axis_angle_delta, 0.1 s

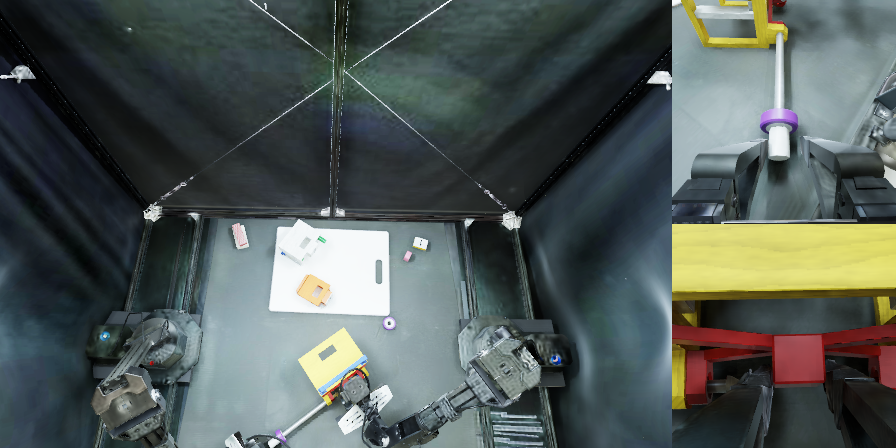R -102 -51 55, 57 42 -71, 59 -81 0, 22. L -244 142 22, 44 -62 -65, -81 -59 2, 29. Camera -177 10 1254, 42 -2 -91, 2 -100 3

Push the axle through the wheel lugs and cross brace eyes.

right position: 0.0 0.0 0.0; rotation: -0.35 -0.45 -0.82 0.1; gripper: 0.0
left position: 0.7 0.3 -0.1; rotation: 0.59 -0.68 0.43 1.1; gripper: 2.9
